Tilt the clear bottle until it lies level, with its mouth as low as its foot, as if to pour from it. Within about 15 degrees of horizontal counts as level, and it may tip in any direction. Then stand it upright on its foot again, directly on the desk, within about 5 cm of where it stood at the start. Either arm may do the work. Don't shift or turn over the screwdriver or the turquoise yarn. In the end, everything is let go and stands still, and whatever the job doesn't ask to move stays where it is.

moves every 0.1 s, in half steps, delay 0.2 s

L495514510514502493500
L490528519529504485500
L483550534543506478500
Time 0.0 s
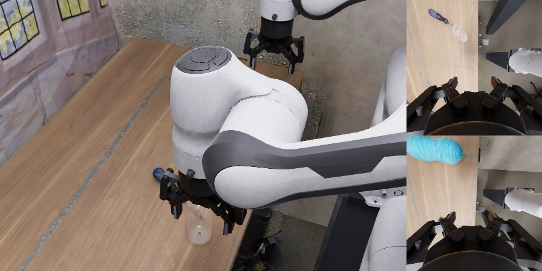C543 R543657478502600501595499468085e653573437 L498658362500600500593500463085e609573319

L476572545550508473500
L472590553551508471500
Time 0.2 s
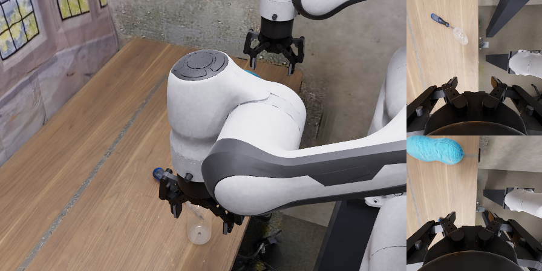C543 R543657478502600501595499468085e653573437 L498658363502600507593501462085e608573318

L469600556550508469500
L469602556549508470500
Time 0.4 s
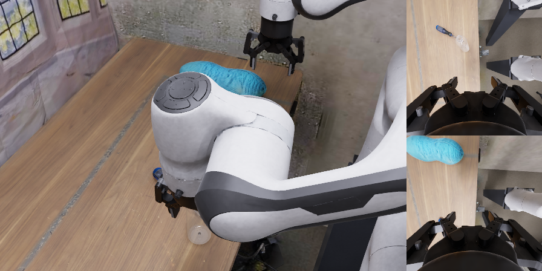C543 R543657478502600501595499468085e653573437 L497660364506598517592501461085e606572317

L467598555547508470500
L464594553547508470500
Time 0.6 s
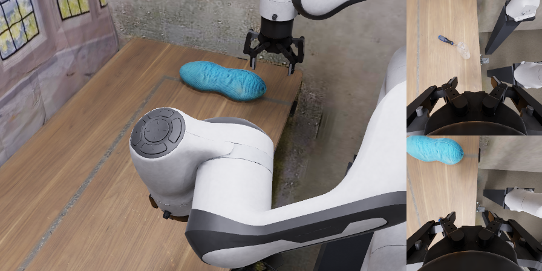C543 R543657478502600501595499468085e653573437 L495667369514593533591501459085e596569317

L461590552545508473500
L461590550545508473500
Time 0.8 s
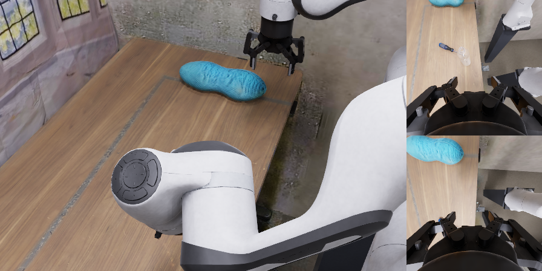C543 R543657478502600501595499468085e653573437 L494674373522587545590500457085e586567318

L464590547545510471500
L470570534530508478500
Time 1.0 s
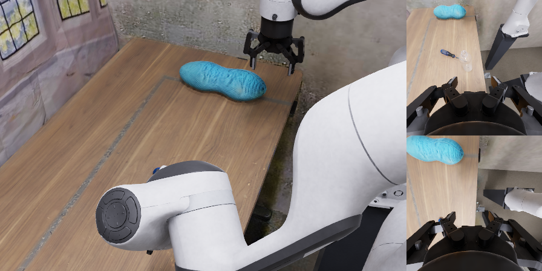C543 R543657478502600501595499468085e653573437 L493679377527579556590500456085e575565322

L470568530527508480500
L475558530525508482500
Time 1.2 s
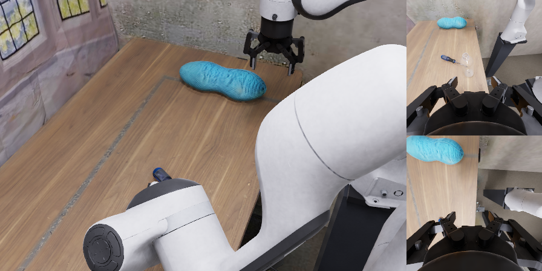C543 R543657478502600501595499468085e653573437 L491684380533570564589500455085e565566328

L479550531528506483500
L481544524525506487500
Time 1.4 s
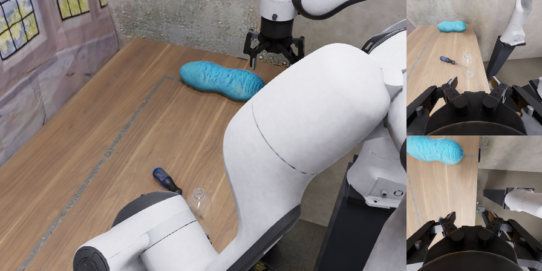C543 R543657478502600501595499468085e653573437 L490689382537564567588499453085e556567333

L485542516523504487500
L487536511521504488500
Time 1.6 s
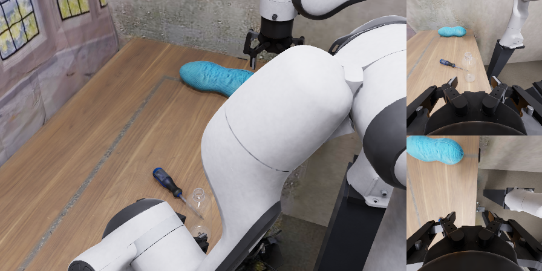C543 R543657478502600501595499468085e653573437 L489692385540558571588498452085e549569338

L488530509520502491500
L488528509520502491500
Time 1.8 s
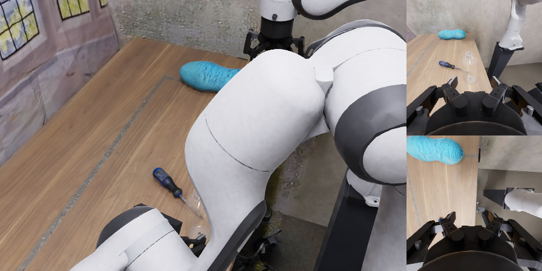C543 R543657478502600501595499468085e653573437 L489694386542554573587498451085e544571341

L490526512518502491500
L492526513518502491500
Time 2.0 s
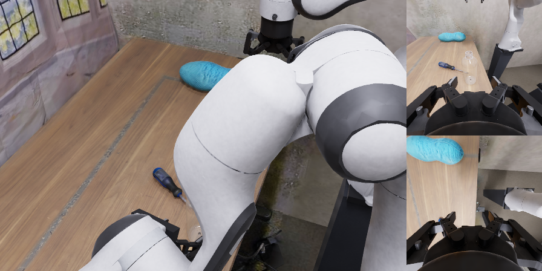C543 R543657478502600501595499468085e653573437 L489696386544550574587499450085e540573343

L492526513518502491500
L493522511514500493500
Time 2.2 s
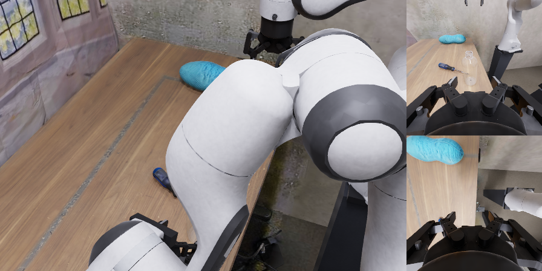C543 R543657478502600501595499468085e653573437 L489697386545547576586499450085e537575344

L492518507511500494500
L492512507508500497500
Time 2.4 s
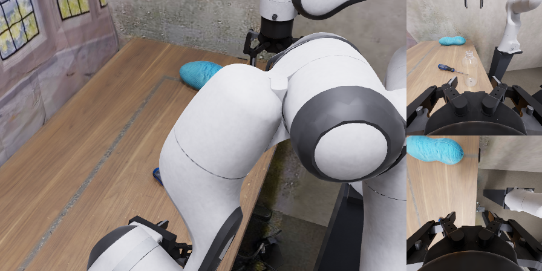C543 R543657478502600501595499468085e653573437 L489698387546544577586499449085e534577346

L492506507508500497500
L492504507506498498500
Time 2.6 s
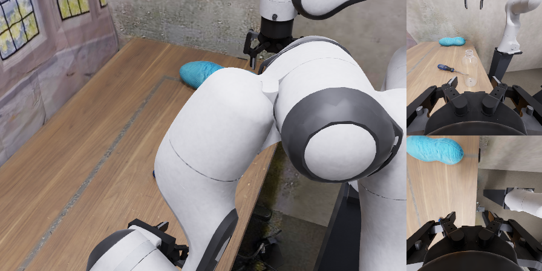C543 R543657478502600501595499468085e653573437 L489699387547543577586499449085e533578346

L494504506506498498500
L495508504
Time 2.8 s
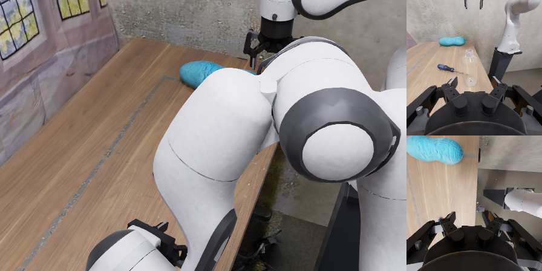C543 R543657478502600501595499468085e653573437 L489699387547542577586499449085e532578346

L496508501
L498506501
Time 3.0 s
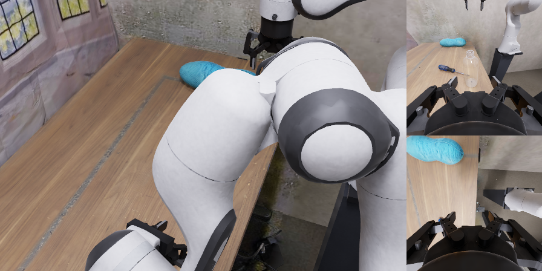C543 R543657478502600501595499468085e653573437 L488699388546541578586499449085e532578346

hold
hold
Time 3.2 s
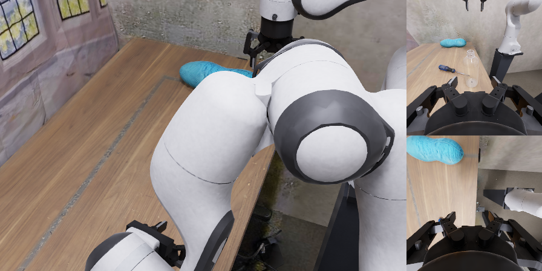C543 R543657478502600501595499468085e653573437 L488700388547540579586499449085e531579347

hold
L500496500
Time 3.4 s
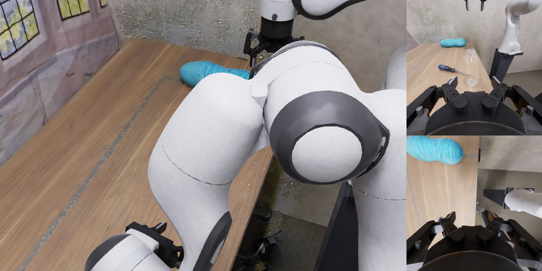C543 R543657478502600501595499468085e653573437 L488700388547540579586499449085e530580347

L500496500
L502496499
L502496499
L502496499
L502496499
L502496499
L510508526
L517520553
L521526565
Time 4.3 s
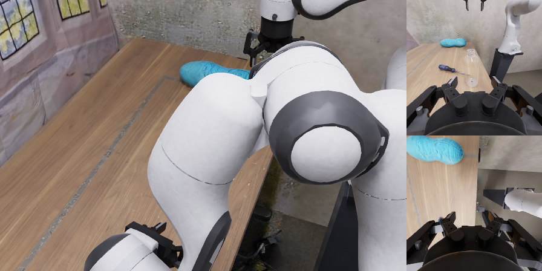C543 R543657478502600501595499468085e653573437 L488700388547540579586499449085e530580347

L534538575
L541546579
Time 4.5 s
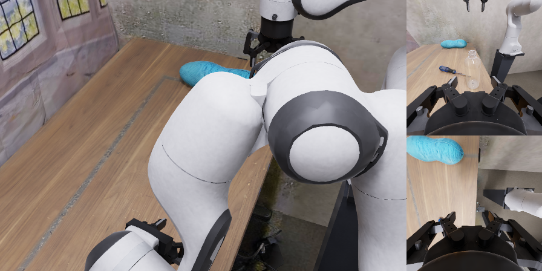C543 R543657478502600501595499468085e653573437 L488700392547539579586500449085e530580348

L538546565
L537542555
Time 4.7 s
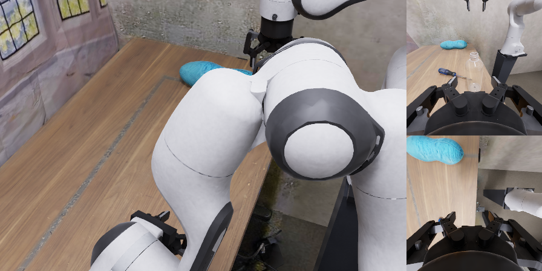C543 R543657478502600501595499468085e653573437 L490701397547538580586501449085e531580349

L533538545
L527532533
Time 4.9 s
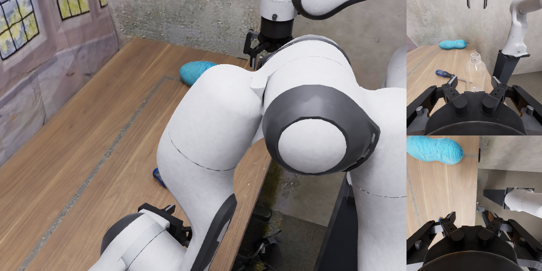C543 R543657478502600501595499468085e653573437 L492703403547538579586500449085e531580351

L522526524
L516524514
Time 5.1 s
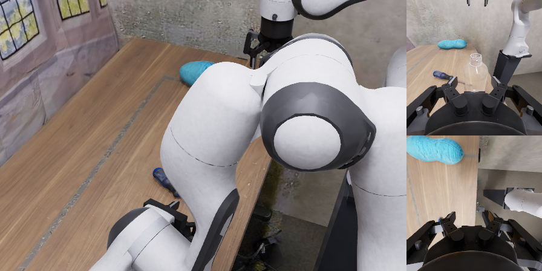C543 R543657478502600501595499468085e653573437 L494705407547538579586500449085e531580353

L512520509
L510520503496500501460
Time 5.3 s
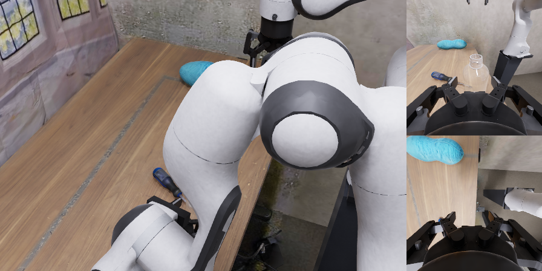C543 R543657478502600501595499468085e653573437 L496705409547538579586500449085e531580353

L509520501496500501460
L509520501496500501460
